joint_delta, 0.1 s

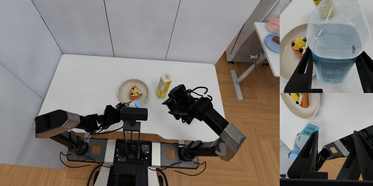R joints 45 79 -86 66 0 90, 173 -164 209, 34 34 -88, -63 -60 -48, 53. L joints -67 86 -26 -42 17 16, 192 14 136, 61 -71 -34, -79 -52 -33, 58. Camera -147 -25 952, 47 1 -88, 5 -100 2

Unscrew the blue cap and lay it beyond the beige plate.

R607568418536483687499 L485578457504419534460
